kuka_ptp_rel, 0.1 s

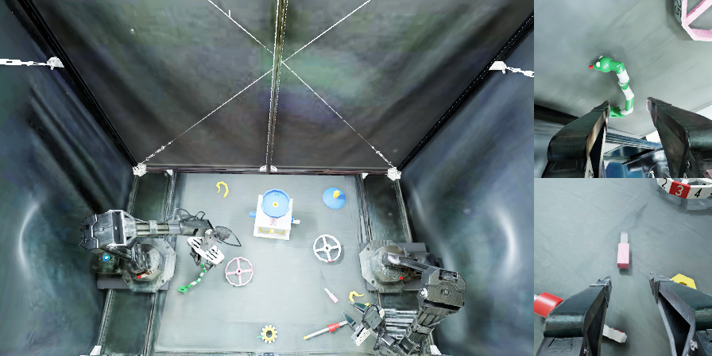R joints 79 18 42 -44 79 158, -156 -291 42, 64 58 -51, 67 -74 0, 36. L joints 17 -5 45 -23 66 -22, -13 252 69, -40 12 -91, -60 -78 16, 36. Camera -230 48 1236, 46 -3 -89, 0 -100 3

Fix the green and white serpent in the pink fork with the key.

R: PTP_REL {A1 -1.55, A2 0.11, A3 0.15, A4 -0.51, A5 -1.02, A6 -0.02}
R: GRIP(36.2)
L: PTP_REL {A1 -0.38, A2 0.61, A3 0.69, A4 -0.35, A5 -1.22, A6 0.67}
L: GRIP(31.2)
